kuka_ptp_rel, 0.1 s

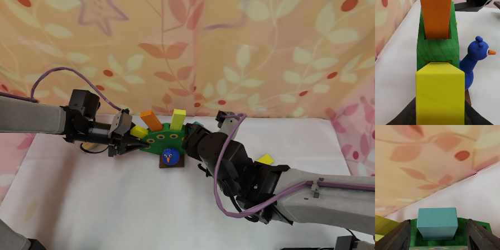R joints 56 93 35 28 30 66, 297 -24 134, 84 34 -43, -6 -72 -69, 49. L joints -6 112 50 -14 71 70, 299 119 84, -2 -95 -32, -100 -1 9, 27. Camera 53 3 574, 52 -1 -86, -1 -100 0

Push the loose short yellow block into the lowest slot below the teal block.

R: PTP_REL {A1 0.85, A2 -2.12, A3 -0.80, A4 -2.33, A5 0.15, A6 -0.43}
R: GRIP(50.2)
L: GRIP(0.0)
